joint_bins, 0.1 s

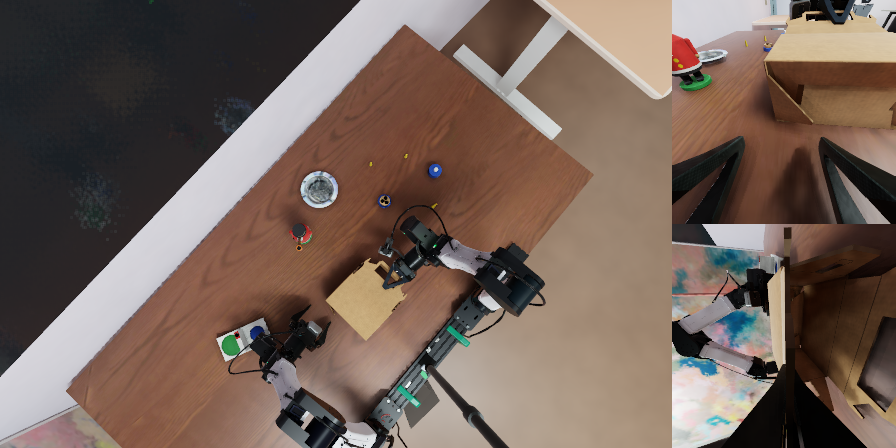R joints 1 97 30 -1 -74 22, 250 -91 93, 11 96 -27, -2 -27 -96, 3. L joints 3 125 62 -30 68 95, 337 117 30, 4 -93 -38, -100 -3 -3, 75. Camera 358 -5 1345, 10 -9 -99, -75 -66 -1

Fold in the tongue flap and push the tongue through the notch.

128 128 128 128 128 128 0 126 127 125 135 128 122 201
